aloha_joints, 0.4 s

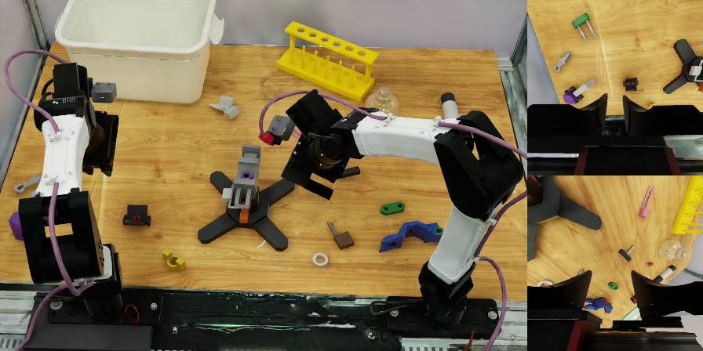R joints 47 87 56 -30 15 -27, 274 -102 100, 51 16 -84, 82 -39 42, 77. L joints 10 59 51 -52 7 12, 226 332 155, 51 -3 -86, -6 -100 0, 30. Camera -668 0 1199, 64 2 -77, 3 -100 0
[0.177, 1.026, 0.892, -0.914, 0.119, 0.218, 0.33, 0.813, 1.526, 0.984, -0.515, 0.263, -0.471, 0.87]

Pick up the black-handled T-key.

[0.198, 1.018, 0.878, -0.858, 0.207, 0.313, 0.34, 0.655, 1.674, 1.154, -0.669, 0.172, -0.241, 0.87]
